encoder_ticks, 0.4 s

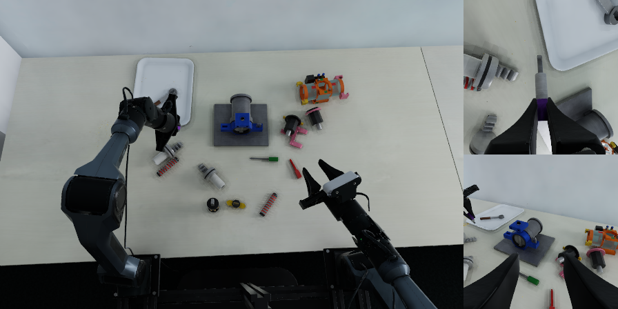R joints 15 47 -6 -33 -28 31, 234 -184 209, 88 41 -23, 42 -91 -2, 43. L joints -10 108 -75 -16 45 -72, 408 190 101, 25 -20 -95, 92 -25 30, 12. Camera -5 42 993, 34 -2 -94, -3 -100 1
2220,2582,1985,1673,1725,2404,43,1936,3272,1196,1870,2562,1228,12

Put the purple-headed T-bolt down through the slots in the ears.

2220,2582,1985,1673,1725,2404,42,1908,3430,960,1543,2783,1156,0
